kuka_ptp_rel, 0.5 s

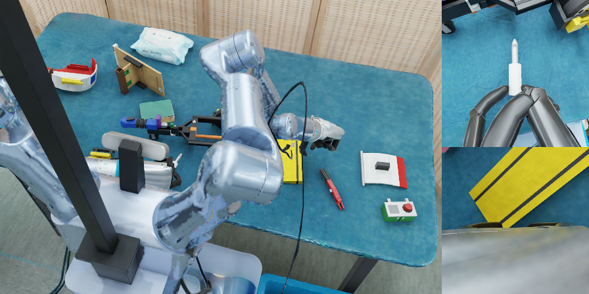R joints 107 -95 -57 -99 18 37 -328, 399 -326 82, -7 33 -94, 86 -46 -23, 30, tips -8 97 115, -25 120 141, -25 80 84, -39 82 69, -57 80 62. L joints -38 -103 10 -77 111 58 90, 253 27 45, 50 -10 -86, -19 -98 1, 14, tips 24 95 109, 54 108 136, 46 80 85, 53 84 62, 67 80 48. Camera -353 -277 1058, 57 15 -80, 27 -96 1

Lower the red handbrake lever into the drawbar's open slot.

R: PTP_REL {A1 2.63, A2 -14.20, A3 -13.88, A4 12.09, A5 22.55, A6 -23.67, A7 2.82}
R: GRIP(36.0)
L: GRIP(0.0)
